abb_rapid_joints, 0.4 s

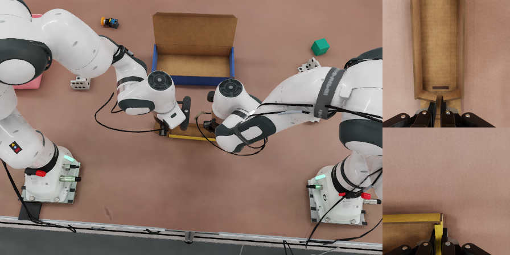R joints 95 19 -24 -142 23 158 52, 172 -91 21, 0 -1 -100, -1 -100 1, 10. L joints -43 16 -22 -147 17 160 12, 177 119 27, -1 0 -100, -100 2 1, 10. Camera -302 3 1166, 39 1 -92, 7 -100 2
T_ROB_R: MoveAbsJ [95.4,19.5,-23.7,-141.8,23.4,158.4,52.4], vmax, fine, tool0;
T_ROB_R: g_MoveTo 9.7;
T_ROB_L: MoveAbsJ [-42.7,16.0,-22.0,-146.6,16.8,159.6,12.0], vmax, fine, tool0;
T_ROB_L: g_MoveTo 10.1;

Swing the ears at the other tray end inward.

T_ROB_R: g_MoveTo 0.0;
T_ROB_L: MoveAbsJ [-42.9,15.7,-22.0,-146.6,17.1,159.3,11.5], vmax, fine, tool0;
T_ROB_L: g_MoveTo 9.9;
